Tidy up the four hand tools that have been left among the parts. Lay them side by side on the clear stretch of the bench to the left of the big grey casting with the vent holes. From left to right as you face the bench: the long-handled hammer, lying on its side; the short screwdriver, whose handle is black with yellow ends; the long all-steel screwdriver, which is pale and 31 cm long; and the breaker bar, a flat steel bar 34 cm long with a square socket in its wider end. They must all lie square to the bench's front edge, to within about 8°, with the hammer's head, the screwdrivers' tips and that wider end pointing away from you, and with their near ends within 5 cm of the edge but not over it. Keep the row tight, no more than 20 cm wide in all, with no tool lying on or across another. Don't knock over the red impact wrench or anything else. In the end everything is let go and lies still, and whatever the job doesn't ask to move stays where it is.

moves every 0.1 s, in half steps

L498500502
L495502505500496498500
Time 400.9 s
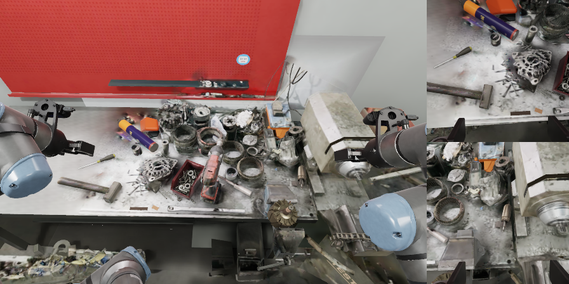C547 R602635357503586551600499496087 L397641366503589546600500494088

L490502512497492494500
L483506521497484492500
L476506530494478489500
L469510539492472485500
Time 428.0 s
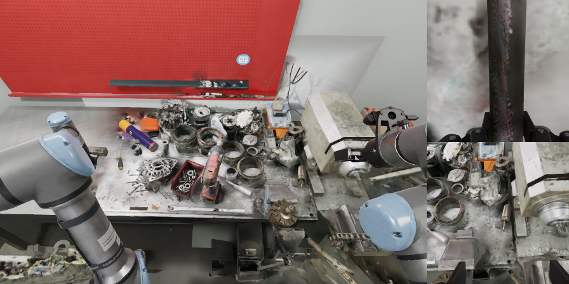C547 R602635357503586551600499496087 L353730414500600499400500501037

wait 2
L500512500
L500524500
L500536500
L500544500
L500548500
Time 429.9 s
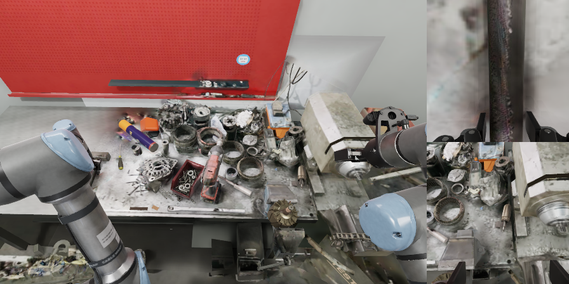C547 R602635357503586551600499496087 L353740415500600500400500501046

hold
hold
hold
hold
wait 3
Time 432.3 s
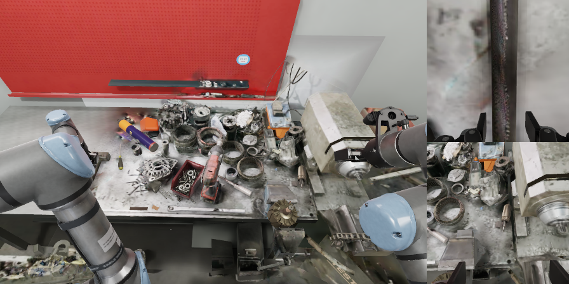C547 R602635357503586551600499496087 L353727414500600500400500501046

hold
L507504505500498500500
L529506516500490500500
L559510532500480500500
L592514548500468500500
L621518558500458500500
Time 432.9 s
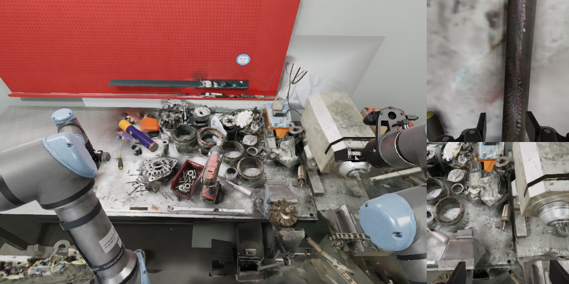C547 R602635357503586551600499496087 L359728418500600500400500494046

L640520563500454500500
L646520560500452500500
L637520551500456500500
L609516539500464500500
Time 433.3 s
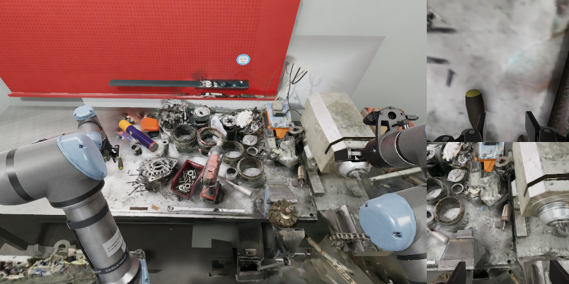C547 R602635357503586551600499496087 L373730424500600500403500477046

L574512526500476500500
L544508514500486500500
L523506507500494500500
L512504502
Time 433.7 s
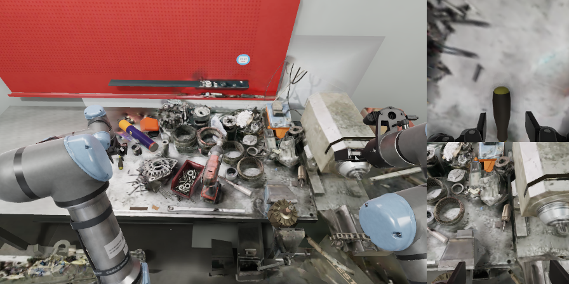C547 R602635357503586551600499496087 L382731427500600500405500468046

L506502501
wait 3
L500514500
L500526502
L498538502
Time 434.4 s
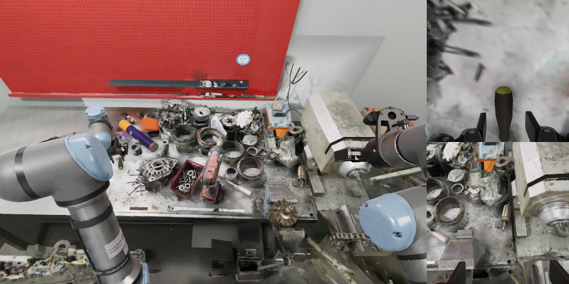C547 R602635357503586551600499496087 L382732428500600500405500468046

L498546502
L500548502500502498500
L500544500
L500538500
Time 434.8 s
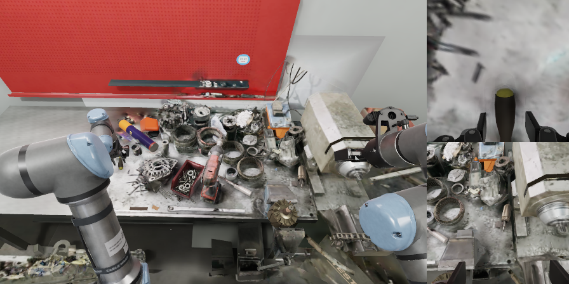C547 R602635357503586551600499496087 L382737428500600500405500468046

L500530500
L498524498
L498518498
L498514498
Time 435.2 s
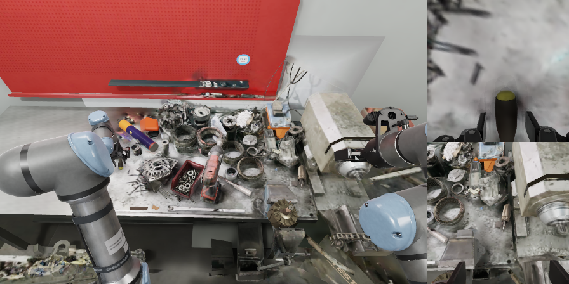C547 R602635357503586551600499496087 L382739429500600500405500469046

L500510498498500500460
L500508498498500500460
L500506498500500500460
L500504498
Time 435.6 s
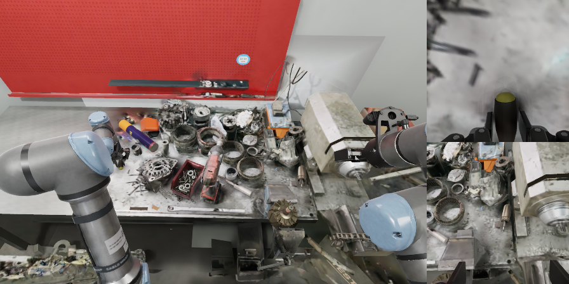C547 R602635357503586551600499496087 L382740429500600500405500469028

L500502498500500500468
L500502498500500500476
L499502496500500500476
L500502498500500500476
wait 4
L501490496
L501478496
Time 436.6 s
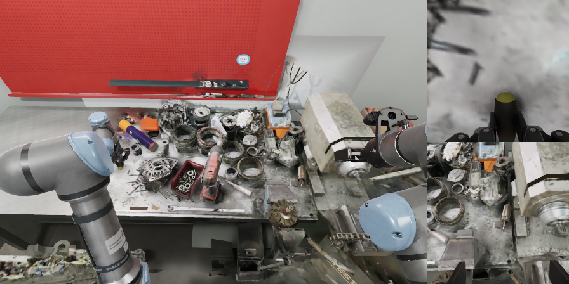C547 R602635357503586551600499496087 L382740429500600500405500469024

L501466496
L500454498
L500450500
L498446502
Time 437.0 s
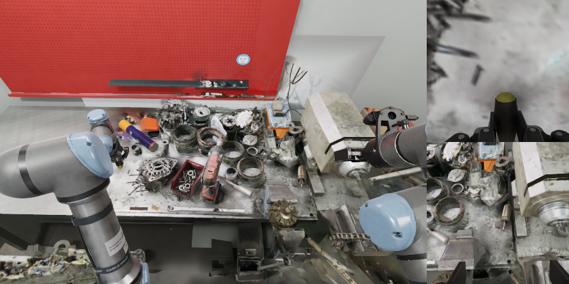C547 R602635357503586551600499496087 L382736428500600500405500469024

L498450502
L499460504
L499472504
L498482502
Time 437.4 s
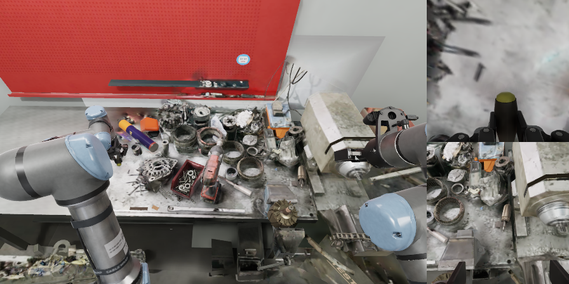C547 R602635357503586551600499496087 L382732428500600500405500469024

L498488502
L498492502
L498494502
L498494502
L498494502
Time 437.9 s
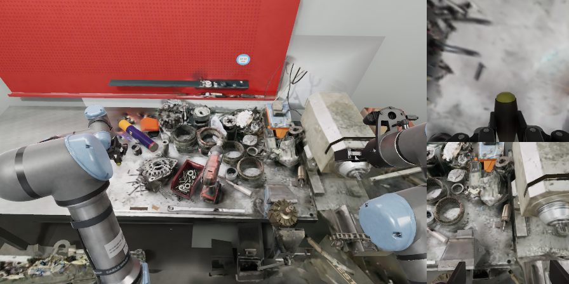C547 R602635357503586551600499496087 L382731428500600500405500469024

L498496502
hold
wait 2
L494498489500502500490
L476492457500508500490
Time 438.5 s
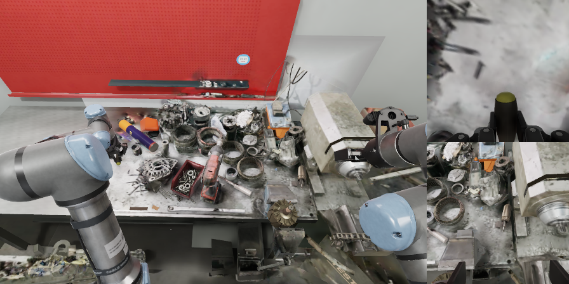C547 R602635357503586551600499496087 L382730428500600500405500469024

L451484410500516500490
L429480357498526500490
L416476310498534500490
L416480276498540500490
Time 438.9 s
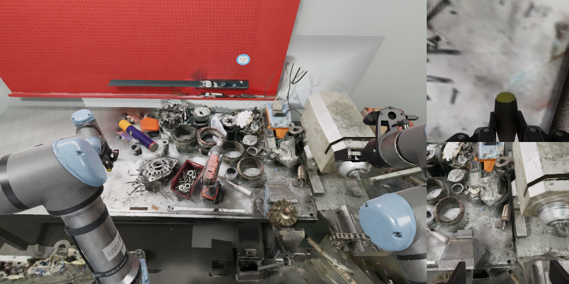C547 R602635357503586551600499496087 L374728414500600500402500478024

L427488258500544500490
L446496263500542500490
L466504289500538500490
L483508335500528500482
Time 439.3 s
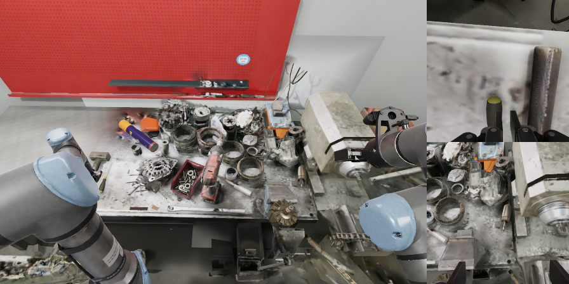C547 R602635357503586551600499496087 L366726386500600500400500495010

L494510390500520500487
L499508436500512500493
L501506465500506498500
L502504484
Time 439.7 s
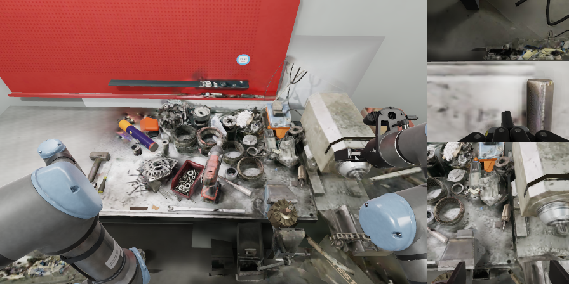C547 R602635357503586551600499496087 L365727376500600500400500502000

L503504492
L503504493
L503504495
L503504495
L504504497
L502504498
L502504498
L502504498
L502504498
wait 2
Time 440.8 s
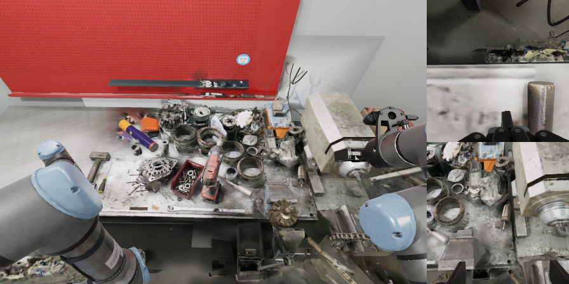C547 R602635357503586551600499496087 L366727375501600500400501502000

hold
hold
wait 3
L502502512500500502540
L503504524500498502540
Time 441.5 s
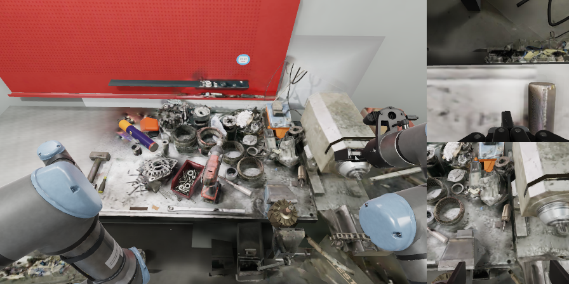C547 R602635357503586551600499496087 L366728375501600500400501502000

L507508535500498502540
L506508544500498502540
L507510548500498500531
L507510548500498500516
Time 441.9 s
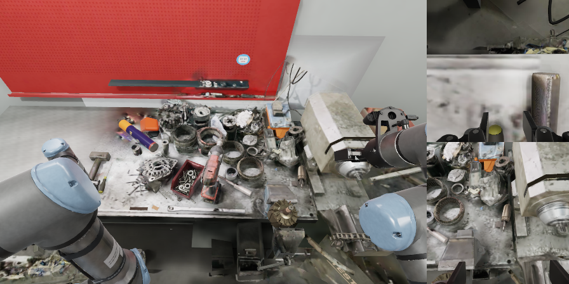C547 R602635357503586551600499496087 L367729380500600500400500501041

L506510546500498500505
L505508538500498500505
L507506533
L506506531
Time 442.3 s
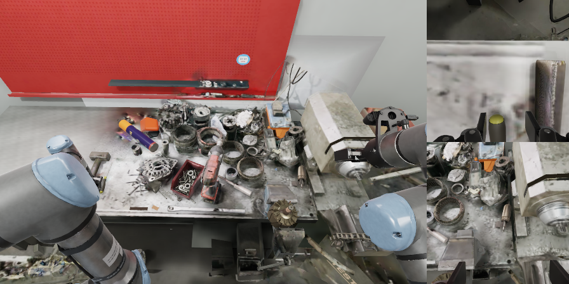C547 R602635357503586551600499496087 L367730384501600500400501500046

L504506532
L504506530
L504504530
L504504526
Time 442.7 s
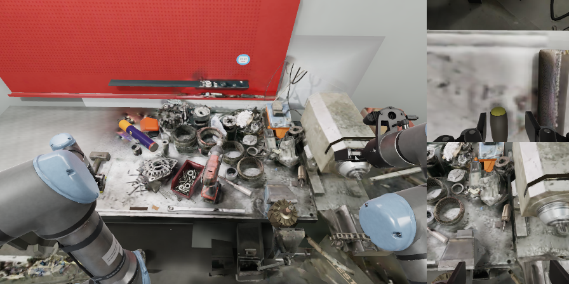C547 R602635357503586551600499496087 L368731387501600500400501500046

L503504524
L503502522
L503502520
L503502520
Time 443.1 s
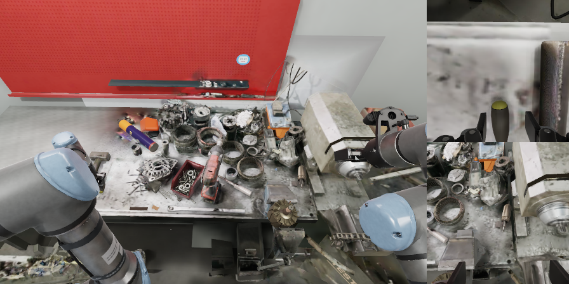C547 R602635357503586551600499496087 L368732390501600500400501500046

L503502518
L502502516500498502500
L502500514
L502500514
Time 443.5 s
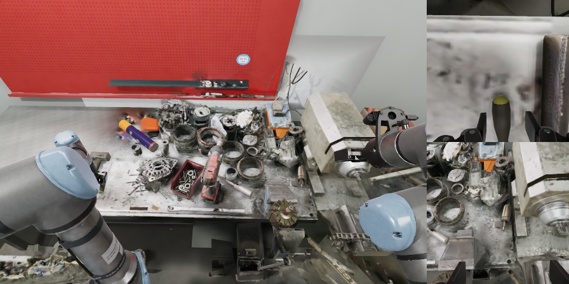C547 R602635357503586551600499496087 L369732391500600500400500500046

L502500512
L502500512
L501500510
L501500510
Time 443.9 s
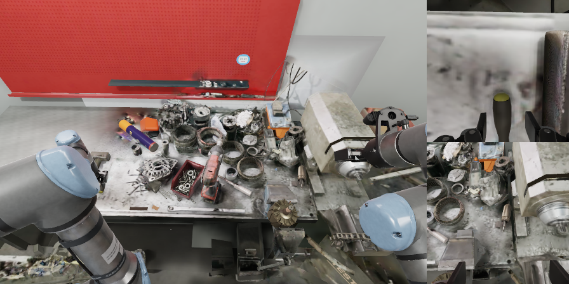C547 R602635357503586551600499496087 L369732393500600499400500499046

L501500510
L501500510
L499500510
L500500512
